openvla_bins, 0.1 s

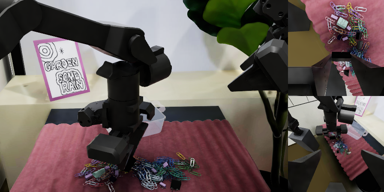R 154 -33 487, -67 44 60, 45 -40 80, 86. L -37 126 627, -1 90 44, 36 -41 84, 34. Camera 462, 0 -89 -45

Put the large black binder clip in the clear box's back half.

128 128 128 128 128 128 255 128 129 128 128 128 128 75
